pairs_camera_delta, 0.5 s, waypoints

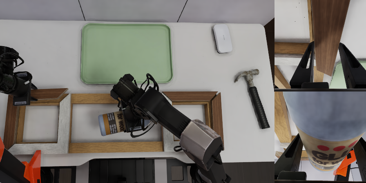R -47 100 755, -38 35 85, 22 93 -29, 68. L -368 8 786, 9 21 97, -6 -97 22, 36. Camera 873, 6 -21 -98

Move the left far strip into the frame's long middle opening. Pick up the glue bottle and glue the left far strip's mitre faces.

R: position x=+56 y=-23 z=-22 rotation rx=-8.3 ry=-28.1 rz=-14.1 grip=-21 | L: position x=+173 y=+51 z=-3 rotation rx=-0.5 ry=-0.4 rz=+1.4 grip=-22
